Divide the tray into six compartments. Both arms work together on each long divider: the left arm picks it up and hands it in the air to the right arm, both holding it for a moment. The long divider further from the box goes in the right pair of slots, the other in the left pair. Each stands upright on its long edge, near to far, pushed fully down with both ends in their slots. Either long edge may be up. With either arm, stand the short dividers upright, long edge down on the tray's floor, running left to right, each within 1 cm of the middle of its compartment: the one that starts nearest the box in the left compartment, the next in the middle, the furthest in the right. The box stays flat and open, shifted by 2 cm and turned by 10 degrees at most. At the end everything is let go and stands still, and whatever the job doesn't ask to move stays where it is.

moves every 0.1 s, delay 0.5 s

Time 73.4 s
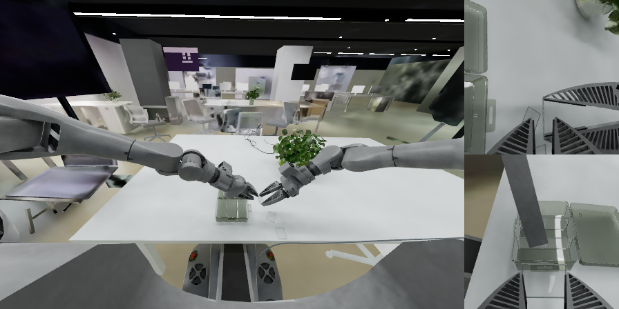C531 R532623357429571501501500600044e624528285 L524615356569568525571429499020e398509310 E500530

hold
hold
L508507502
L515514504
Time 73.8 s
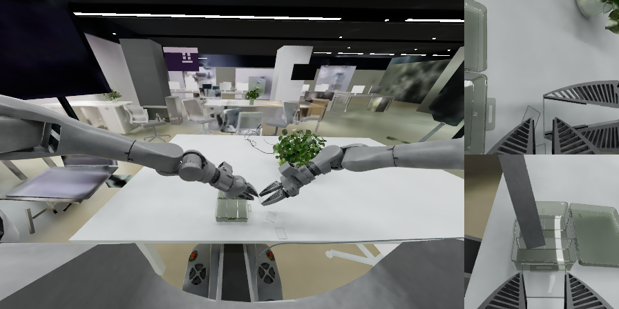C531 R532623358429571501501500600044e624528285 L524615355569568525571429499020e398509310 E500530

L516516505
L514515505
L509510504
L505507503
L502503503501499500486
L501501502501499500486
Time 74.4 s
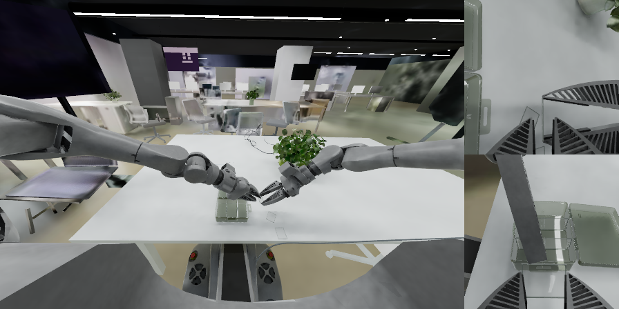C531 R532623358429571501501499600044e624528285 L528619356569568525571429499020e401511313 E500530

hold
L500501500500500500505
hold
hold
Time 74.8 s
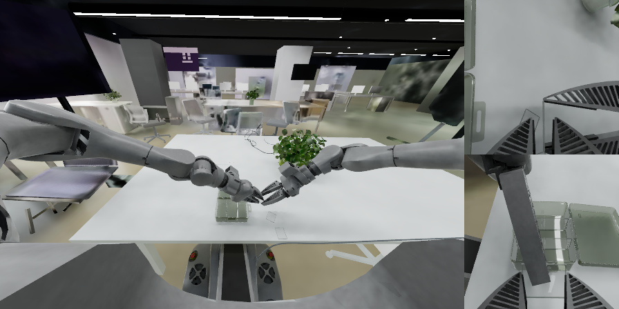C531 R532623358429571501501499600044e624528285 L531622357569568525571429500015e405514316 E500530

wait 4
L500500500500500500519
L500500500500500500519
L500500500500500500512
hold
hold
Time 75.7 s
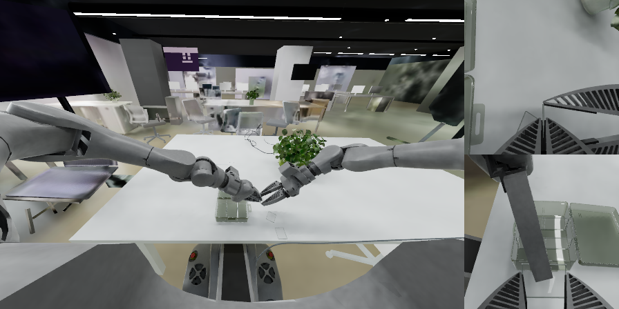C531 R533623358429571501501499600044e624528285 L532622358569568526570429500001e406514316 E500530

hold
hold
hold
hold
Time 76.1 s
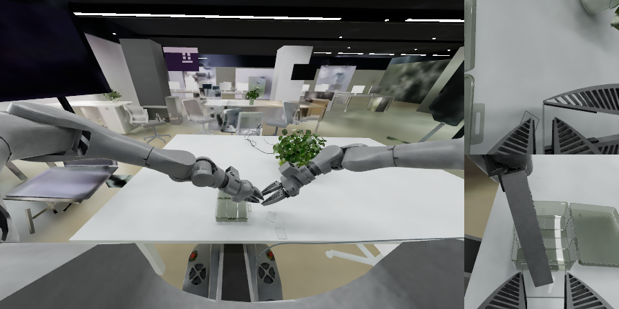C531 R533623358429571501501499600044e624528285 L532622357569568526570429500019e406514316 E500530

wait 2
L500500500500500500487
L500500500500500500487
L500500500500500500495
L500500500500500500505
L500500500500500500505
L500500500500500500505
hold
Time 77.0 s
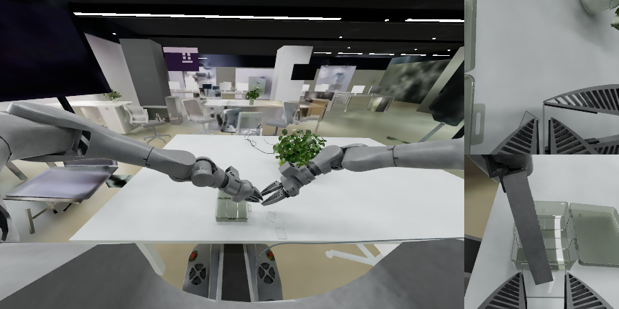C531 R533623358429571501501499600044e624528285 L532622358569568526570429500006e406514316 E500530

hold
L500500500500500500496
hold
hold
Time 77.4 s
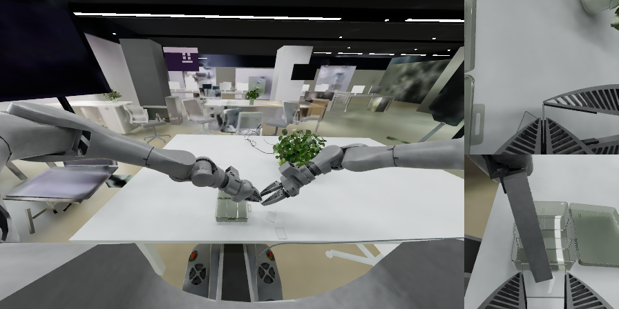C531 R533623358429571501501499600044e624528285 L532622358569568526570429500002e406514316 E500530

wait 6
R500500500500500500514
R500500500500500500507
hold
hold
hold
hold
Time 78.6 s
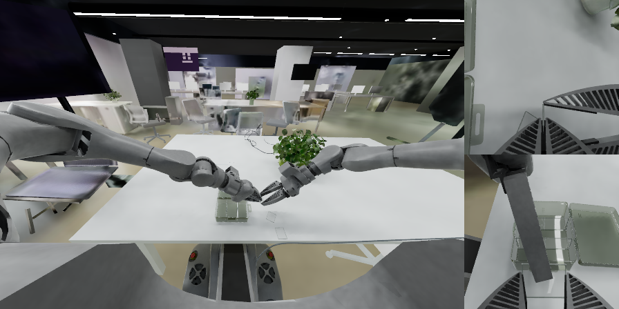C531 R533623358429571501501499600046e624528285 L532623358569568526570429500001e406514316 E500530

hold
R505495499
R510491499499501499500
R517486499499502496500 L491498499503507503500
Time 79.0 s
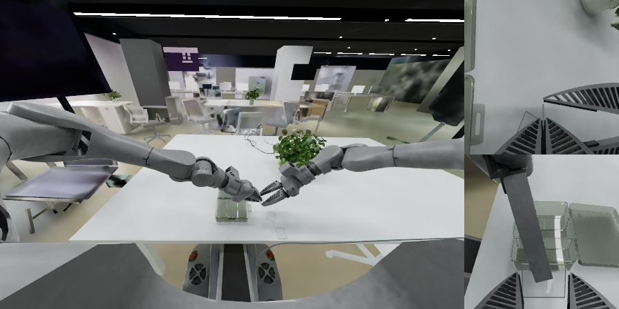C531 R533623358429571501501499600052e624528284 L532623358569568526570429500001e406514316 E500530

R522485499499503494500 L483497499506513505500
R519492499498505491500 L475496504509519508500
R514500498497506489500 L472497505511523510500
R509505498497506488500 L471497505512525510500
R507507498498507488500 L472498504511525510500e506483500
R505508497498506488500e497481511 L471500504511525511500e508485501
